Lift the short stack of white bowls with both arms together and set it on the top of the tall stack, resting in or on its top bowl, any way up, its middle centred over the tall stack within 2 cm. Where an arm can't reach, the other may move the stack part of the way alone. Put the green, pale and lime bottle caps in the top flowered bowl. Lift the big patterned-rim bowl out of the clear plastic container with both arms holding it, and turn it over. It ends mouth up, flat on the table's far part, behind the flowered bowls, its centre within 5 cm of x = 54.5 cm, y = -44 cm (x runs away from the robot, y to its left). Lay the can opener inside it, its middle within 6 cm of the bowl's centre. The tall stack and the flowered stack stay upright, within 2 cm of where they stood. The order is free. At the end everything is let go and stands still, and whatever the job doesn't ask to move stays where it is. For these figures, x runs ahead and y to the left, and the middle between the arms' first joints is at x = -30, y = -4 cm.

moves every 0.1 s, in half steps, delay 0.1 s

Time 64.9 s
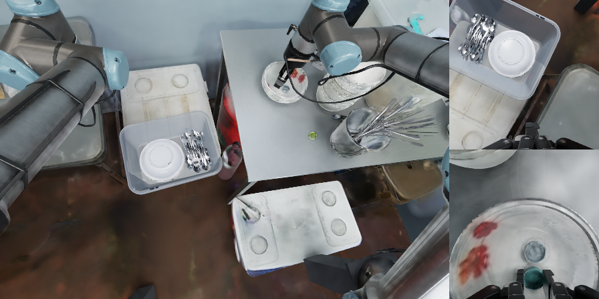C569 R566663376494600499452497412026 L419665354500600500427500432000

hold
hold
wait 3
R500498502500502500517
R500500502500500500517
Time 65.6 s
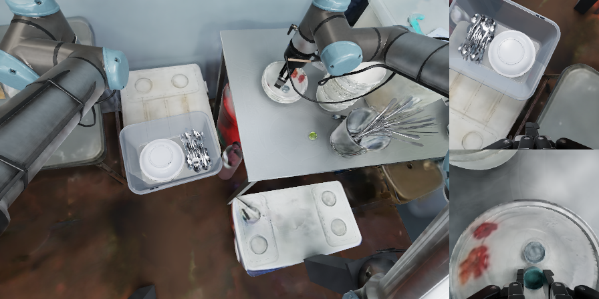C569 R566662376494600500452497412026 L419665354500600500427500432000

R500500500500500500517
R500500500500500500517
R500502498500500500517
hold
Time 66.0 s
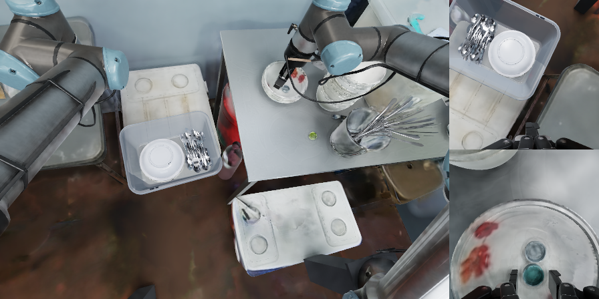C569 R566662377494600500452497412041 L419665354500600500427500432000

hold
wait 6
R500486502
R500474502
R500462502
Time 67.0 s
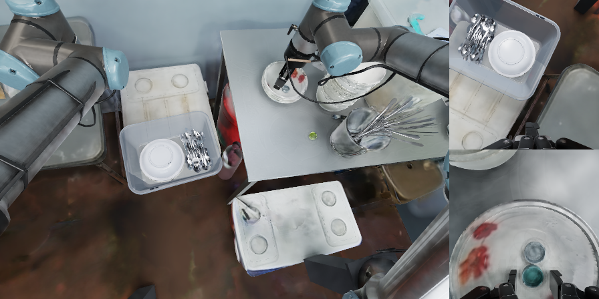C569 R566662376494600500452497412043 L419665354500600500427500432000

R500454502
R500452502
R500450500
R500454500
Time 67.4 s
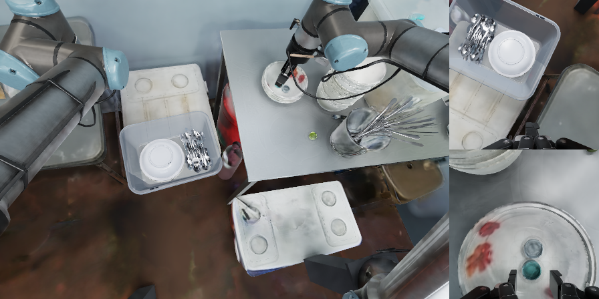C569 R566657376494600500452497412043 L419665354500600500427500432000

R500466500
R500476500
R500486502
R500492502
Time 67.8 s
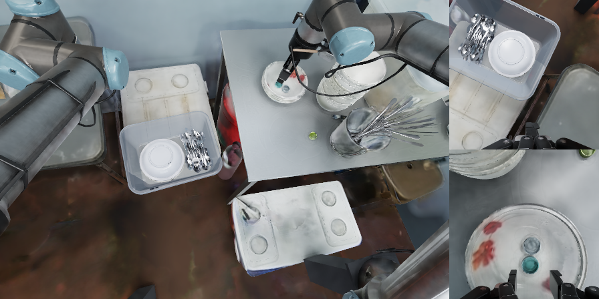C569 R566653376494600500452497412043 L419665354500600500427500432000

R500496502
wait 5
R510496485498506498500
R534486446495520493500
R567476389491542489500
